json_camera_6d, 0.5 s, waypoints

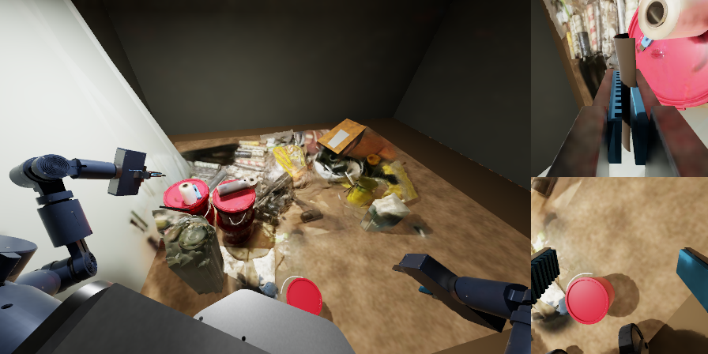R 431 304 509, 8 39 92, 72 61 -33, 74. L -457 -11 722, 26 5 97, -22 97 1, 5. Base. Head 18 42. Camera 695, 1 -75 -66
{"right": {"position": [0.431, 0.304, 0.509], "rotation": [0.688, -0.688, 0.231, 0.721, 0.612, -0.325], "gripper": 0.074}, "left": {"position": [-0.457, -0.011, 0.722], "rotation": [0.941, 0.218, -0.259, -0.222, 0.975, 0.013], "gripper": 0.005}, "base": [0.000, 0.000, 0.000], "head": [0.313, 0.731]}

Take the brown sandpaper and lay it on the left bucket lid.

{"right": {"position": [0.431, 0.304, 0.509], "rotation": [0.695, -0.678, 0.240, 0.716, 0.618, -0.325], "gripper": 0.074}, "left": {"position": [-0.457, -0.011, 0.722], "rotation": [0.941, 0.218, -0.259, -0.222, 0.975, 0.013], "gripper": 0.000}, "base": [0.001, -0.001, -0.009], "head": [0.311, 0.730]}
